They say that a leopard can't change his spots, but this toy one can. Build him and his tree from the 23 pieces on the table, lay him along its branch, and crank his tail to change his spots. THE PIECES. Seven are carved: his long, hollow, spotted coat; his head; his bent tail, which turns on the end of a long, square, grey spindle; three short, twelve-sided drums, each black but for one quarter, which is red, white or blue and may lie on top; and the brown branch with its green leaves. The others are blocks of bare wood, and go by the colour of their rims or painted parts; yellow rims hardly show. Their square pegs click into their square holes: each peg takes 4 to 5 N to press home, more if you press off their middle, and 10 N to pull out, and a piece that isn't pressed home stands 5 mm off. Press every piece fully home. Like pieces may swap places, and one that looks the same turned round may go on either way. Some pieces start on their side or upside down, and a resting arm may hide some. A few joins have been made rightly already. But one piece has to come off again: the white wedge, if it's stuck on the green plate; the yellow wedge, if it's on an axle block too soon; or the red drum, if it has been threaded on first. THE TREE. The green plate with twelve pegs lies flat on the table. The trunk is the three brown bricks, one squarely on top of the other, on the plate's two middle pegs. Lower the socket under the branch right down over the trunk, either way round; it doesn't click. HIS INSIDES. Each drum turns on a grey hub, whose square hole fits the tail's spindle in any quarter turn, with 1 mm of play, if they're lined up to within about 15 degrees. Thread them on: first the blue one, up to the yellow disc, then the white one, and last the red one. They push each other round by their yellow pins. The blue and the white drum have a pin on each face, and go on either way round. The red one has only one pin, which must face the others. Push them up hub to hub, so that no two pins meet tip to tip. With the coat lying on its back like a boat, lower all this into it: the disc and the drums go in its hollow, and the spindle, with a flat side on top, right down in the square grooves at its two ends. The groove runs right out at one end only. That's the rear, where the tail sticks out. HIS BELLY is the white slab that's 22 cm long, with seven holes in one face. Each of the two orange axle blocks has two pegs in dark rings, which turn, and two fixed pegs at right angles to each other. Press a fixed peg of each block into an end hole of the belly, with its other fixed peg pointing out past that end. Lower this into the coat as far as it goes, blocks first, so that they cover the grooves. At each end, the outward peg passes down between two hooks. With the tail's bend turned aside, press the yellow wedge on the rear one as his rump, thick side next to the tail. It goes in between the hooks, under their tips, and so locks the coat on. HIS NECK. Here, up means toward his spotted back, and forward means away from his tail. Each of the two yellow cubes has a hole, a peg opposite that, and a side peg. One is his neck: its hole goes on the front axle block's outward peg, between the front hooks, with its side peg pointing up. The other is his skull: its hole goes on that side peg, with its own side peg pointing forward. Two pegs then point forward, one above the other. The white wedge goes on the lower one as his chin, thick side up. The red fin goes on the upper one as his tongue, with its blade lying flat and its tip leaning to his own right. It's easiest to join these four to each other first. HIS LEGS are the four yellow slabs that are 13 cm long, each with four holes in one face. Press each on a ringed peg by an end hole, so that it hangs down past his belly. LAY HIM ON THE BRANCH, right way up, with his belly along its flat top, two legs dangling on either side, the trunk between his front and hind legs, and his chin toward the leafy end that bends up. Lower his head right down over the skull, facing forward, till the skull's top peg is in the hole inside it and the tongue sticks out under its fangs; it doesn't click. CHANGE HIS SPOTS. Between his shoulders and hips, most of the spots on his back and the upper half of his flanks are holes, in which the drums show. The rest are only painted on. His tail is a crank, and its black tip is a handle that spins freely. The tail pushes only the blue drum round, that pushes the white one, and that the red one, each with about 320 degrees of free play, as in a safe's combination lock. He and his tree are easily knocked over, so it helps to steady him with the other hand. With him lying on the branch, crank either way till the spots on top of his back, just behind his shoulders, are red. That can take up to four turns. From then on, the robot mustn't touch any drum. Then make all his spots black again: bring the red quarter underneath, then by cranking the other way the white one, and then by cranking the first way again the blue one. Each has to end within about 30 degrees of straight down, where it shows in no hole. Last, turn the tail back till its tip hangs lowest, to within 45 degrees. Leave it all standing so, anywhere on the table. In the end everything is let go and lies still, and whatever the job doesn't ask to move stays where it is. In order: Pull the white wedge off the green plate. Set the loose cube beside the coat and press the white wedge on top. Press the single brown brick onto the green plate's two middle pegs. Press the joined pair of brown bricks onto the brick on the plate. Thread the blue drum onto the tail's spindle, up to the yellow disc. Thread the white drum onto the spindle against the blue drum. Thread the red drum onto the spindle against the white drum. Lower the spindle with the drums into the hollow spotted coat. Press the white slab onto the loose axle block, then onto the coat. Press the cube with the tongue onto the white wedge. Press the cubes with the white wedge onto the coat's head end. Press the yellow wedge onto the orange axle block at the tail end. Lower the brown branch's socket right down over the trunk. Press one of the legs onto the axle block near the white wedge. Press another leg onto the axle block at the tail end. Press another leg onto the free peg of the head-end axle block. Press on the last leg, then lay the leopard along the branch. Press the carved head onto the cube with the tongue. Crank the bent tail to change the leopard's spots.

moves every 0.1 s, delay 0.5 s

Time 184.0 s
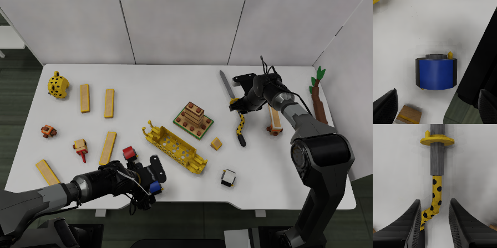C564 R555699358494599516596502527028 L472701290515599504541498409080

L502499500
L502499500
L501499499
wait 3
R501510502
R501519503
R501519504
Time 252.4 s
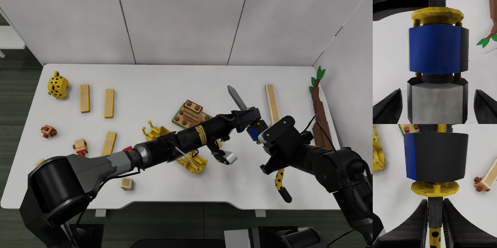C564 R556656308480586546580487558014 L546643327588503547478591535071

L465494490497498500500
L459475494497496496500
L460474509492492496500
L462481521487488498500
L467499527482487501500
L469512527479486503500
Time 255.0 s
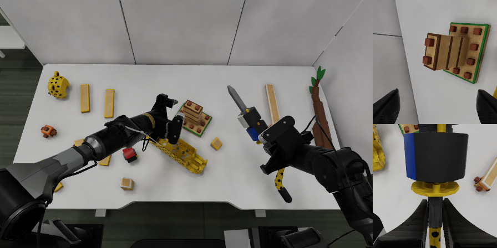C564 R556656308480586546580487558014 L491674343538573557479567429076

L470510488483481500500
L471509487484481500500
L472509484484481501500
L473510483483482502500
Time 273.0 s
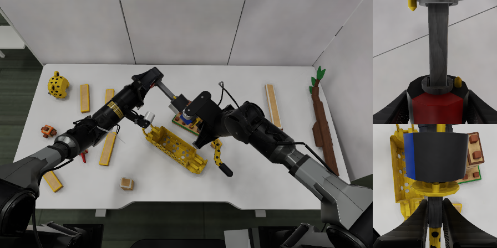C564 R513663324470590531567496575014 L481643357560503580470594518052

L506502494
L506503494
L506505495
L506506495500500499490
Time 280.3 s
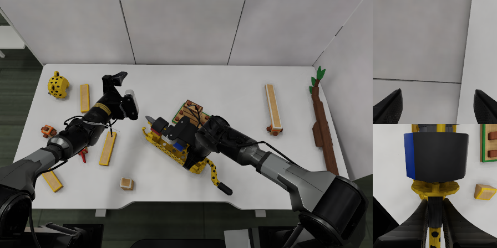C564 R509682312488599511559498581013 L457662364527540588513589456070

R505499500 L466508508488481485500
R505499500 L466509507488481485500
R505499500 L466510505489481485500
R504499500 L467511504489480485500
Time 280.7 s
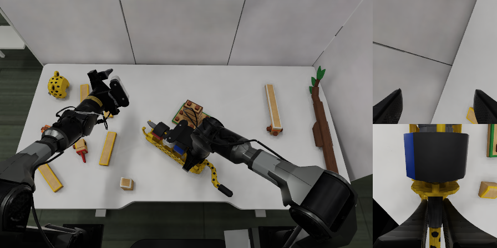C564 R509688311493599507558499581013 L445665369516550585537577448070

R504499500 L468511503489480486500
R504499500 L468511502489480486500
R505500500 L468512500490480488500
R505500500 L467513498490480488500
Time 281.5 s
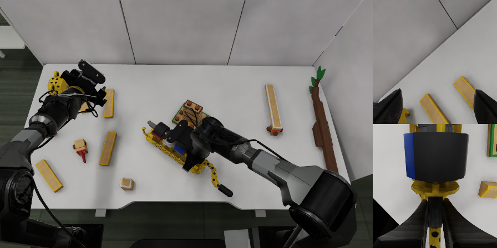C564 R509688311493600507558499581013 L426671373502567575576548456070

R503500500 L470515492490480488500
L471516491490479487500
L472516490491478487500
L473516489491478488500
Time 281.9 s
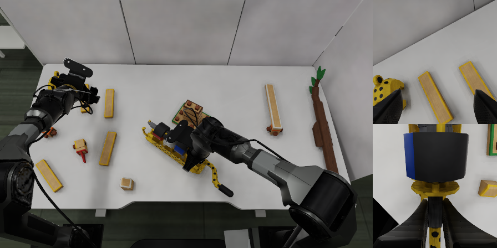C564 R510688311494600507558498581013 L416676372495574567589533470070

L474515488491478488500
L475514487491478489500
L475513486491478489500
L476513485491478489500
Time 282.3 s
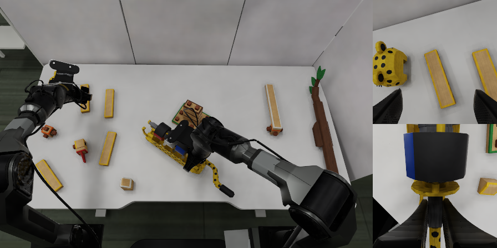C564 R511688311495600506559498581013 L406682370490583555598518490070

L476513484491477489500
L477512484492477489500
L484508489494484493500
L487506489495486494500
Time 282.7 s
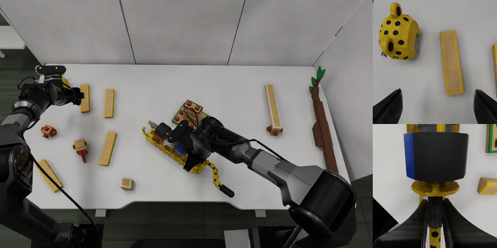C564 R511688311495600506559498581013 L398687366489589544599507512070

L488505489495487494500
L487505489495486494500
L489504492496489495500
L491503493496491496500
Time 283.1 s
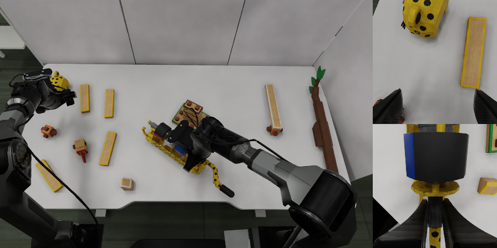C564 R511688311495600506559498581013 L391692362489594533594499535070

L492503493496492496500
L492502492496491496500
L492503492497491496500
L492503492497491496500
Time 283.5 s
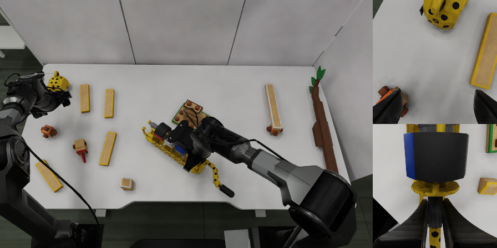C564 R511688311495600506559498581013 L387694359490596528588496548070

L493502493497492497500
L495501494497494498500
L496499496498497498500
L497499497
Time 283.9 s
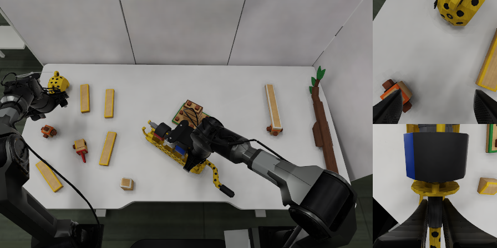C564 R511688311495600506559498581013 L386695357491597524584495554070

L497499498
L498499498
L498499498
L498499498
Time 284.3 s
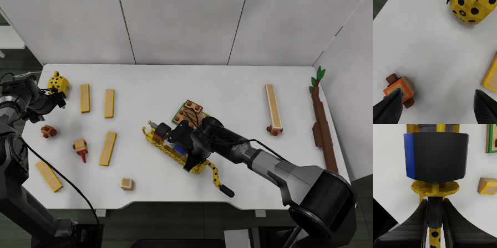C564 R511688311495600506559498581014 L384696355492597521579494561070

L498499498
L498499498
L499499498
hold
hold
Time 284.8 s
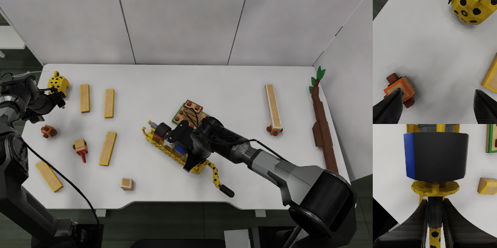C564 R511688311495600506559498581014 L384696355492597521579493561070

hold
L494503494497492498500
L489506488495485495500
L485508484493479493500
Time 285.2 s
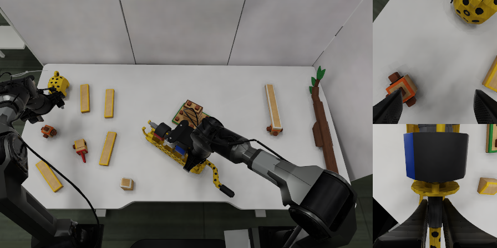C564 R511688311495600506559498581014 L383696355492598520578493562070

L484509481493478493500
L486509481493478493500
L488508483493479493500
L492506487495484495500
L494504489495486496500
L495504490496488496500
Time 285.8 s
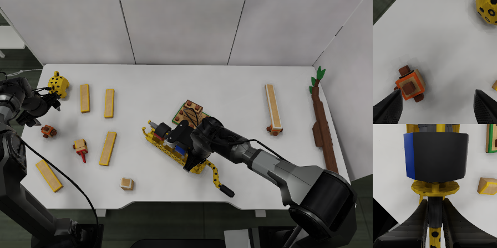C564 R511688311495600506559498581014 L380698351494599514568494573070

L495503491496489497500
L496503491496489497500
L497502494497492498500
L497502494497493498500
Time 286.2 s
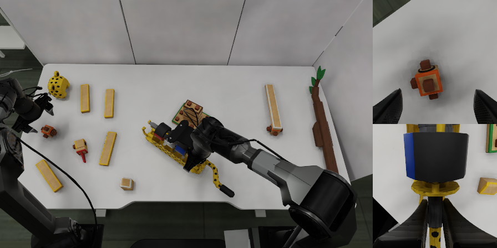C564 R511688311495600506559498581014 L376700346498600506551496586070

L497503494497492498500
L497503493497492498500
L498502495498494498500
L499501497499496499500
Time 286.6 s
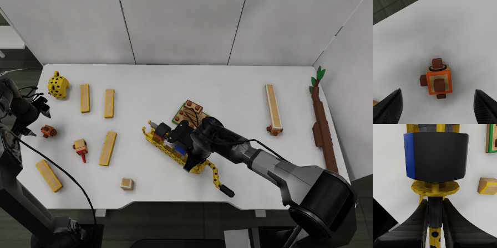C564 R511688311495600506559498581014 L374701344501600502541498591070

hold
hold
hold
R496500503501500501490
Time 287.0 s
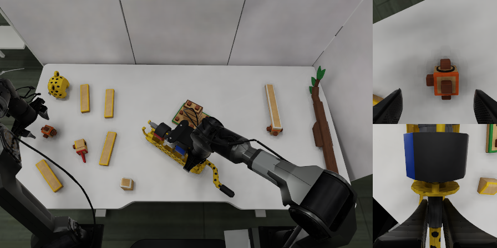C564 R511688311495600506559498581014 L373701342502600499535500594070

R494500505
R494500505502500502490
R496503503
R498506501500500501490
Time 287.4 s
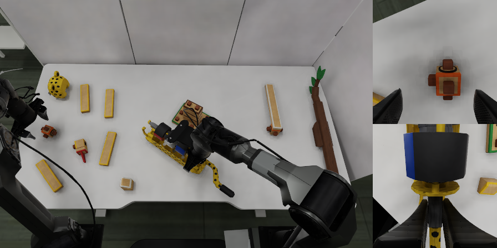C564 R511688311495600506559498581014 L373701341503600499533500594070

R499508500
R499508500
R499509500
R498508500
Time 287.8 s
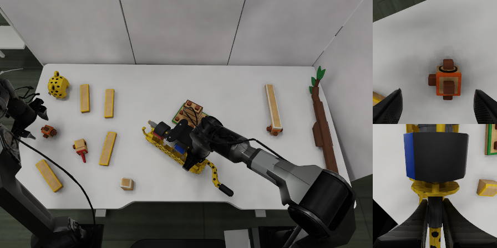C564 R510687312495600507559498581014 L373701341503600499532500595070

R498507500
R498506500
R498504500
R498504500
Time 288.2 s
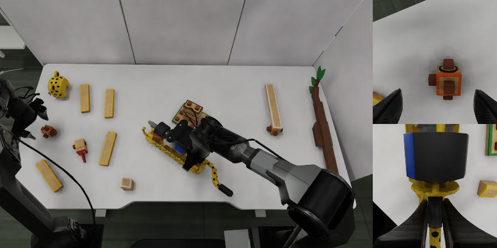C564 R510688312495600507559498581014 L373701341503600499532500595070

R498504500
R499504500
R499503500
R498503500
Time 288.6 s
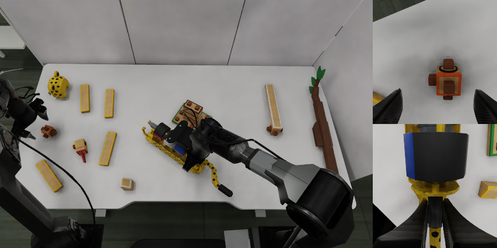C564 R510690312495600507559498581014 L373701341503600499532500595070

R498503500
R498503500
R498503500
R498503500
R498503500
R499503500
R499502500
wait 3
R500502499500500499490
R501502498499500499490
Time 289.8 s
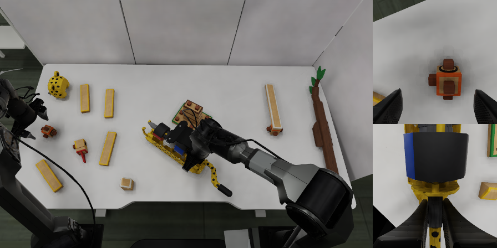C564 R510690312494600507559498581014 L373702341503600499532500595070

R501504498
R501505499
R501506499
R501507499
R500508499
R500509500
R500507500
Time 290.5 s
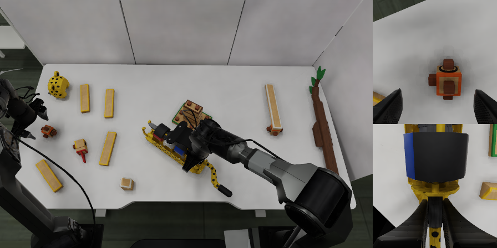C564 R510691312495600507559498581014 L373702341503600499532500595070

R500507500
R500507500
R500506500
R501506500
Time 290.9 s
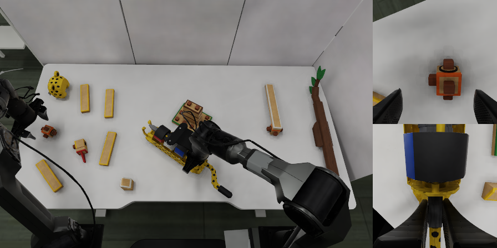C564 R510693312495600506559498581014 L373702341503600499532500595070

R501507500
R500506500
R500506500
R500506500
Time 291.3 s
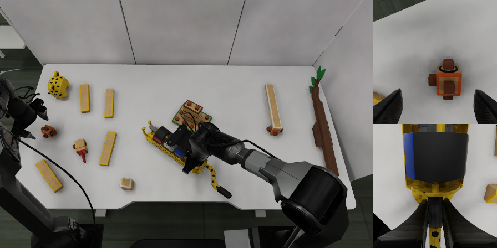C564 R510696312495600506559498581014 L373702341503600499532500595070

R501507500
R501507500
R501505500
R501502500
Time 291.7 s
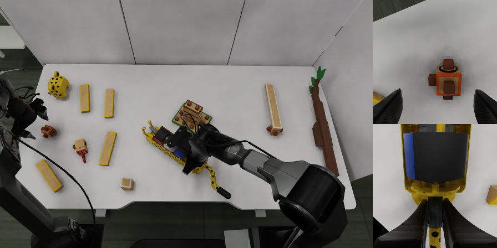C564 R510697311495600506559498581014 L373702341503600499532500595070

hold
hold
hold
R501502501
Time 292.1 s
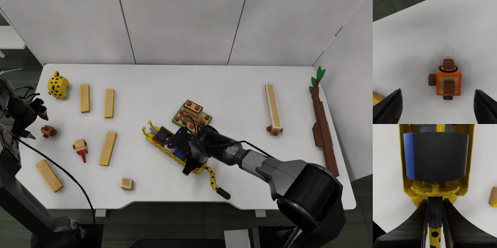C564 R510699311495600506559498581014 L373702341503600499532500595070

R501505502
R501507502
R501508501
R501508500
R500508500
R500507501
R500507501
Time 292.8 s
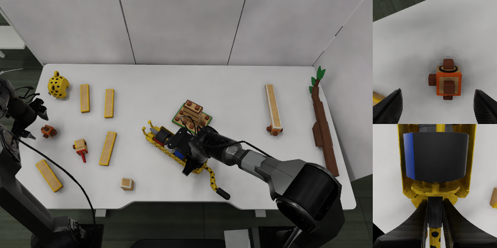C564 R510701311495600506559498581014 L373702341503600499532500595070

R501506501
R501506500
R501505500
R501505500
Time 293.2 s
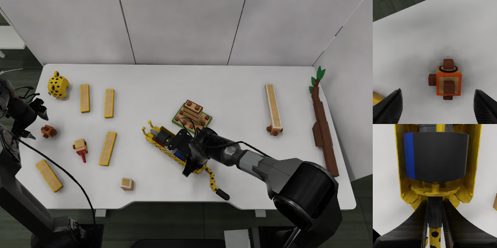C564 R510703311495600506559498581014 L373702341503600499532500595070

R501504500
R501504501
R501503501
R501502501
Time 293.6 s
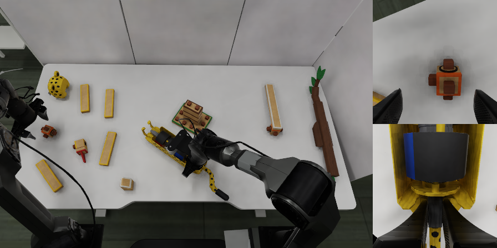C564 R510705311495600506559498581014 L373702341503600499532500595070

hold
hold
hold
R501501500500500500514
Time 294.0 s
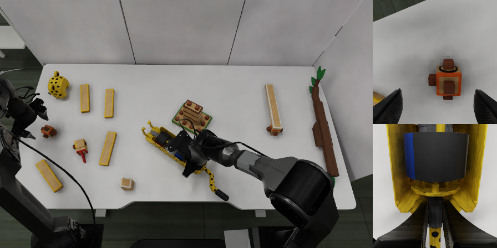C564 R510706311495600506559498581014 L373702341503600499532500595070

R501500500500500500509
R500500500500500500506
hold
hold
hold
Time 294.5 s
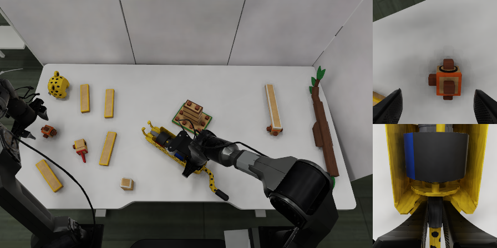C564 R510706311495600506559498581015 L373702341503600499532500595070

R501486499
R501472499
R501453503500501500500
R501439507501502501500
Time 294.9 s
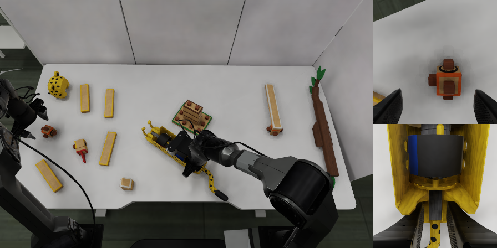C564 R510706312495600506559498581023 L373702341503600499532500595070

R505450519502506503507
R509466530502509504507
R511479537503511504500
R507487528502508504500
R509491527501508503508
R511492531502509503508
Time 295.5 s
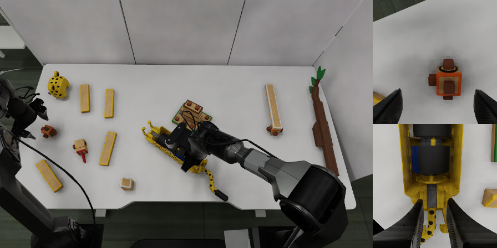C564 R509693314493599509560497580024 L373702341503600499532500595070

R514491537503511504500
R511493528502509504500
R512493529502509504507
R514492533503510505507
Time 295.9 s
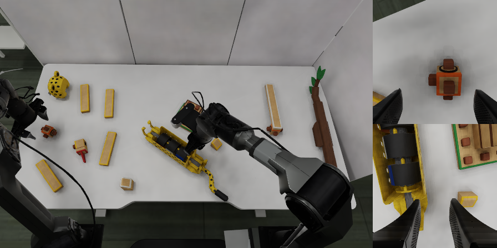C564 R512685325490598514568496573031 L373702341503600499532500595070

R517490538504511505500
R513492529504509504500
R514492529504509504507
R517492531504509504507
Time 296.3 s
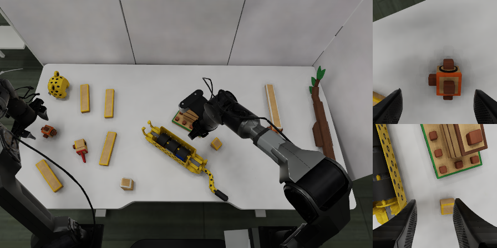C564 R516683335489598519575496566038 L373702341503600499532500595070

R522491537505511505500
R517493528503508504500
R519496527503508504508
R522498529503509503508
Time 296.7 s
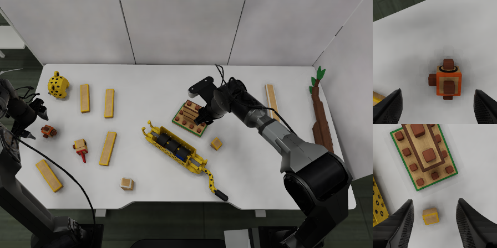C564 R521681345487596524581496558045 L373702341503600499532500595070

R526499534503511503500
R520499526503508503500
R522502524502508503500
R525505525502509503500
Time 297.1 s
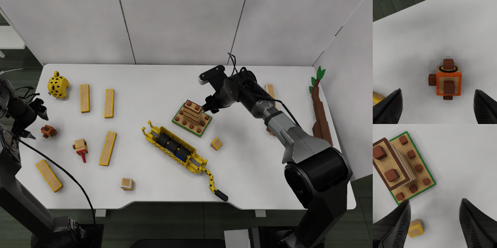C564 R528679355487595530587496550051 L373702341503600499532500595070

R530507529502510502500
R523505523501508502500
R524507521501508502500
R527509521501508502500
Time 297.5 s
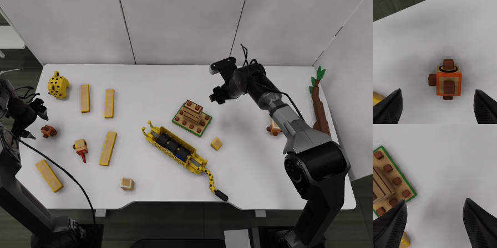C564 R534679363488594533591497542057 L373702341503600499532500595070

R532512524501510502500
R525509519501508502500
R526509517500508502500
R529510518501508502500
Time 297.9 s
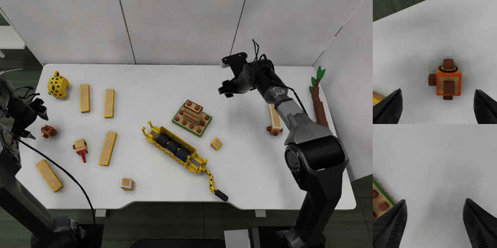C564 R543682371491593536594497533057 L373702341503600499532500595070

R534512521501509502500
R527509516501508502500
R528510514501508502500
R530510515501508502500
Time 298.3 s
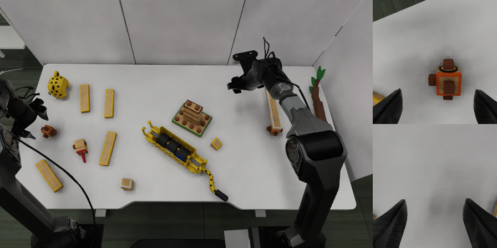C564 R553687377494593536597497524057 L373702341503600499532500595070

R536512517501509502500
R528509513501508502500
R528510511501507502500
R526509510501507502500
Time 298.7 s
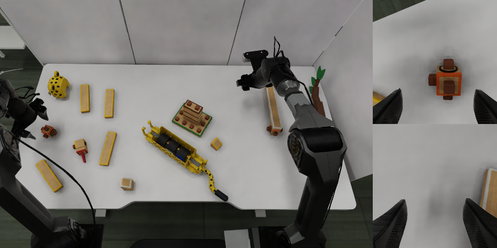C564 R562691382496593537599498516057 L373702341503600499532500595070

R526509510501507502500
R525508509501506502500
R519505507501505502500
R514503506502504501500
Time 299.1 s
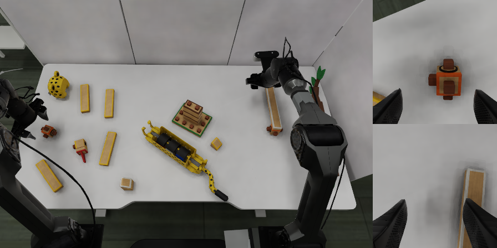C564 R573696386499593537600498507057 L373702341503600499532500595070

R512502506502503501500
R511501506502503501500
R511501504501503501500
R510501504501503501500
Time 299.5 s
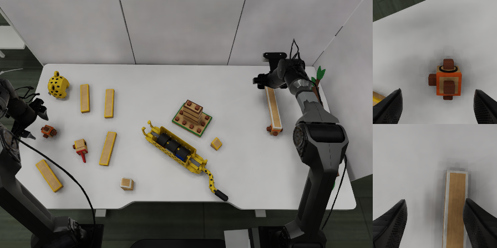C564 R580700387501593537600499502057 L373702341503600499532500595070

R510501504501503501500
R510501504501503502500
R508500504501503501500
R505498503
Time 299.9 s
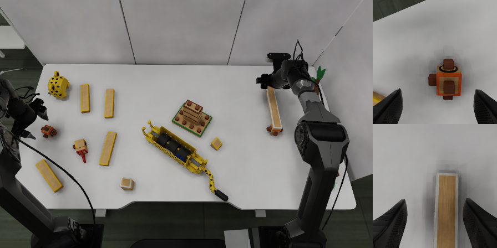C564 R585702389502593537600499498057 L373702341503600499532500595070

R502497503
R501497502
R501497502
R501497502
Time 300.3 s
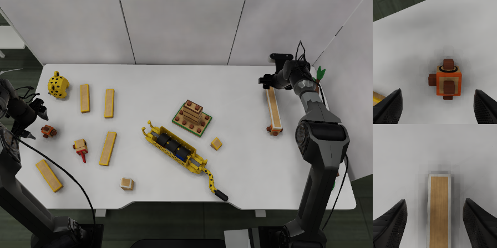C564 R587703389502593537600499496057 L373702341503600499532500595070

R501497502
R501497502
R501498502
R501497502
